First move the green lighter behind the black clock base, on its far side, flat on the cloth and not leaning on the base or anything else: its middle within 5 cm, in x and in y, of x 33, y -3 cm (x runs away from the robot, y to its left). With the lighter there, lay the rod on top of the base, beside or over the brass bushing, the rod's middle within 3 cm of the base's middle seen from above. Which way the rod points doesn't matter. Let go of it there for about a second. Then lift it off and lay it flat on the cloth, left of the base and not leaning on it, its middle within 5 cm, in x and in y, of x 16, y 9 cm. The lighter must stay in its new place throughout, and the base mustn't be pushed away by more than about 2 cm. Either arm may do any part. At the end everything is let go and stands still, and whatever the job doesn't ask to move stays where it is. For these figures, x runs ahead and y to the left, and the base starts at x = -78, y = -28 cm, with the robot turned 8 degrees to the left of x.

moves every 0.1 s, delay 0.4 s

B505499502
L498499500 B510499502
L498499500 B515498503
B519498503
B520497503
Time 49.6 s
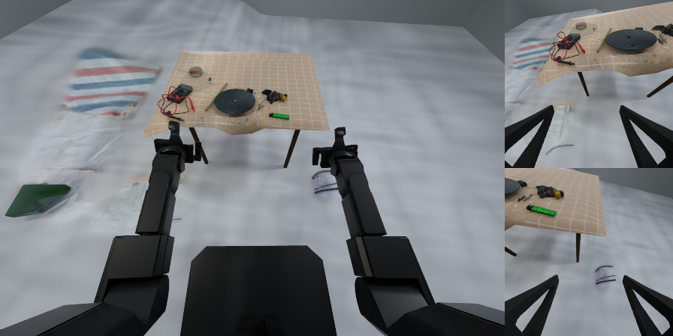C560 R574633350510556582599485498099e579607233 L436627352490551586599516502099e432607234

B521497503
B521496503
B521496503
B521496504
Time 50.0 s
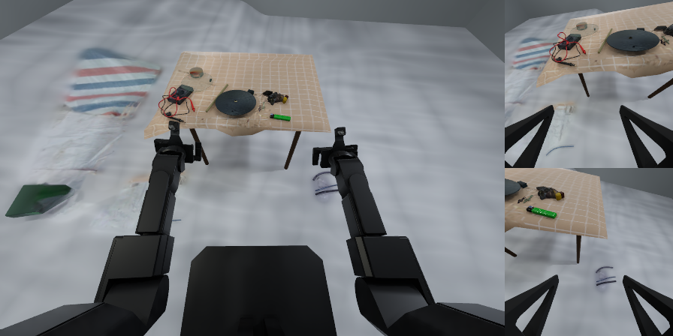C560 R574633350510556582599485498099e579607233 L436627352490551586599516502099e432607234

B521497504
B520497504
B520497503
B520497503
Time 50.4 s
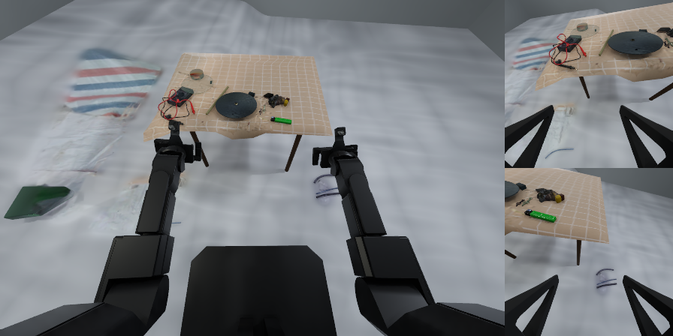C560 R574633350510556582599485498099e579607233 L436627352490551586599516502099e432607234

B520496503
B521496503
B521496503
B521496503
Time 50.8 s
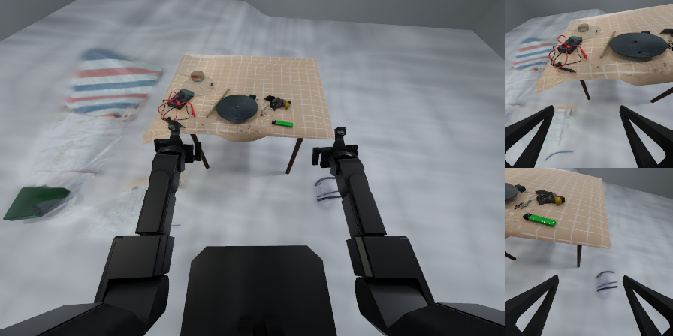C560 R574633350510556582599485498099e579607233 L436627352490551586599516502099e432607234

B521497504
B520497504
B520497504
B520497503
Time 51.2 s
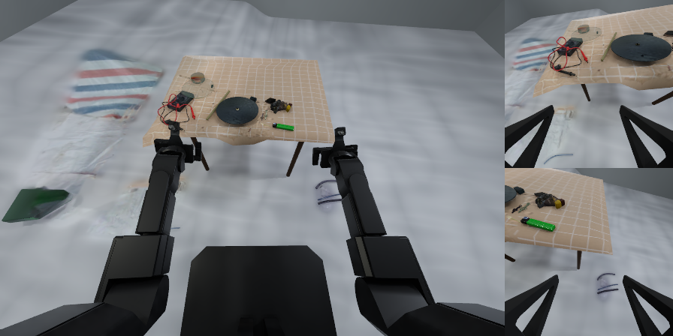C560 R574633350510556582599485498099e579607233 L436627352490551586599516502099e432607234

B520496503
B521496503
B521496503
B521496503
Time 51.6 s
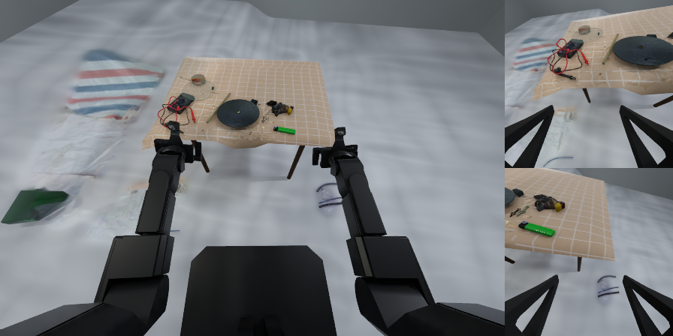C560 R574633350510556582599485498099e579607233 L436627352490551586599516502099e432607234

B521497504
B521497504
B520497504
B520497503
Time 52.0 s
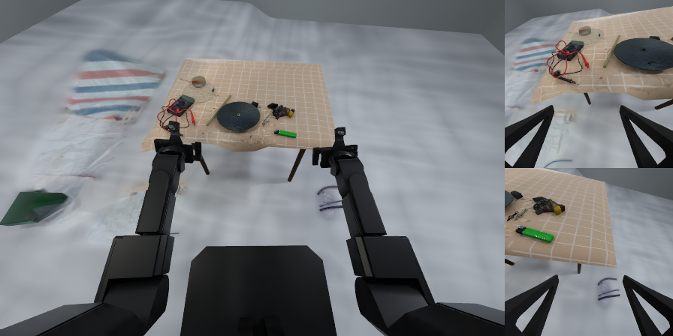C560 R574633350510556582599485498099e579607233 L436627352490551586599516502099e432607234

B520496503
B520496503
B521496503
B521496504
